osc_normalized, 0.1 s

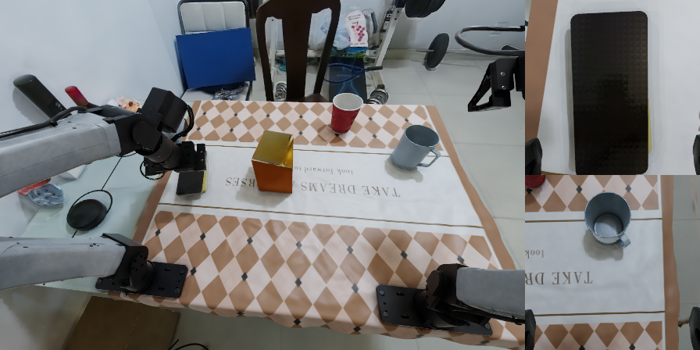R 270 -360 300, 45 -2 -89, -1 -100 2, 98. L 263 264 93, 41 8 -91, 18 -98 0, 97. Camera -79 -3 552, 58 10 -81, 11 -99 -5

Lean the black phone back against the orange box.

[0.000, 0.000, 0.000, 0.000, 0.000, 0.000, -1.00, 0.031, 0.012, -0.070, -0.001, -0.004, 0.012, -1.00]
